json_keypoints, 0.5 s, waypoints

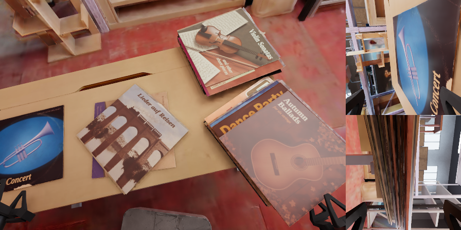R 319 -513 50, 89 46 -1, 1 0 100, 90. L 243 445 89, 92 18 -36, -35 -6 -93, 89. Camera 280 -152 725, 37 14 -92, 11 -99 -10
{"right": {"points": [212.6, -568.9, 51.6, 318.4, -513.7, -4.8, 319.6, -513.2, 105.2]}, "left": {"points": [132.6, 423.8, 131.7, 223.5, 441.7, 38.0, 261.9, 448.1, 140.0]}}

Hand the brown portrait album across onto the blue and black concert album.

{"right": {"points": [214.8, -568.8, 53.0, 321.1, -513.3, 17.5, 321.3, -513.2, 87.9]}, "left": {"points": [132.5, 423.2, 131.4, 223.3, 441.1, 37.4, 261.9, 447.6, 139.8]}}
